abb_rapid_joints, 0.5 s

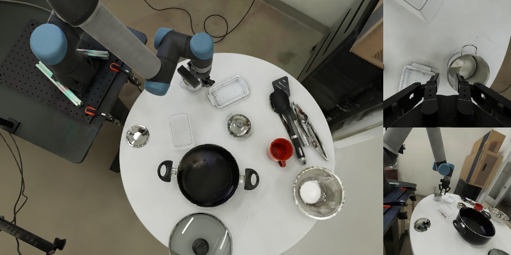R joints -174 -63 124 -151 -90 118, 468 185 102, 0 0 -100, -93 37 0, 32. Camera 624 -240 1179, -10 21 -97, 91 41 0
MoveAbsJ [-173.9,-62.9,123.8,-150.9,-90.0,118.0], vmax, fine, tool0;
g_MoveTo 31.8;

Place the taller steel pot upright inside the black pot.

MoveAbsJ [-173.6,-59.9,124.4,-154.4,-90.0,118.3], vmax, fine, tool0;
g_MoveTo 31.9;
